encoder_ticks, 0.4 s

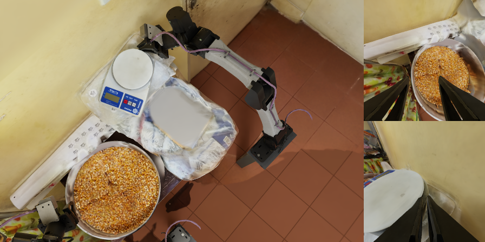R joints 7 121 122 -28 -40 -22, 562 -135 342, 60 72 -34, 78 -62 6, 8. L joints 34 98 92 -67 36 49, 360 435 239, 53 -36 -77, -40 -90 14, 54. Camera 91 108 1303, 18 -16 -97, -70 -71 -2
2122,3424,3435,1731,1591,1803,8,2436,3159,3096,1285,2462,2611,54

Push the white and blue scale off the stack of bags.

2301,3105,3065,1890,1928,1651,23,2436,3159,3096,1285,2462,2611,54
